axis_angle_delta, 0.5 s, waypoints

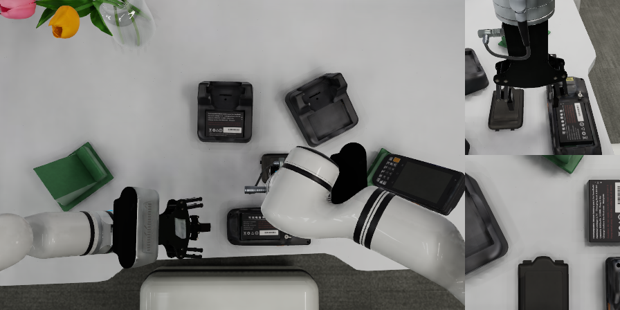R 311 -82 51, -1 0 -100, -100 0 1, 60. L 259 42 98, -2 -71 -71, -100 3 0, 0. Camera 296 -4 878, 10 -1 -99, -3 -100 0

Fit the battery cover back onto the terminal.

right position: 4.5 -2.3 -1.7; rotation: -0.10 -0.36 -0.93 1.1; gripper: 6.1
left position: 0.0 0.0 0.0; rotation: 0.96 -0.19 0.21 0.1
